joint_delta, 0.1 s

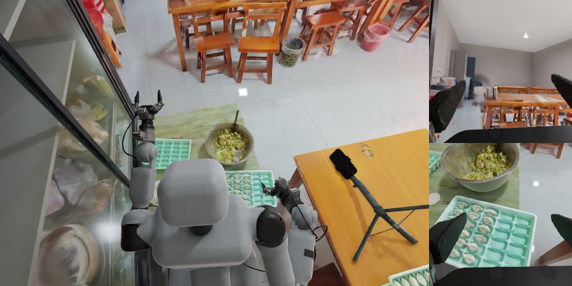R joints -116 79 74 133 19 -29 -42, 288 -339 246, 77 21 -60, 25 -97 -1, 100. L joints 48 -71 -26 -114 -28 8 -8, 630 238 609, 92 -6 39, -12 -98 14, 100. Camera -154 -50 1380, 52 -1 -85, -5 -100 -3

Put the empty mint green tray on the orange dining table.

R504499496499499497503500
